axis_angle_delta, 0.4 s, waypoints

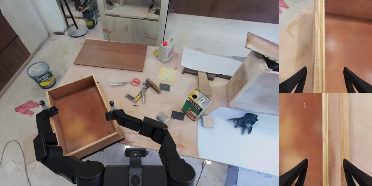R 476 209 137, 29 49 -82, 41 -84 -36, 63. L 523 668 127, 61 9 -79, 42 -88 22, 65. Camera -88 -12 1278, 57 -1 -82, 0 -100 1

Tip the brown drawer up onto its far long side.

right gripper: 6.5
left position: -0.3 1.0 0.8; rotation: 0.96 0.29 -0.06 1.6
